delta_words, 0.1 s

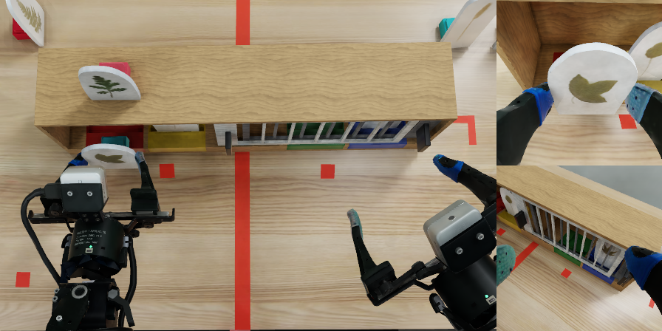R 149 613 106, -46 36 81, 85 -9 52, 94. L -168 740 165, 0 39 92, 100 -2 1, 62. Camera 822, 0 98 21, 100 0 0

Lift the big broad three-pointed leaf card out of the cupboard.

L right 8 up 23 near 23 cw 1 tipleft 1 close 12
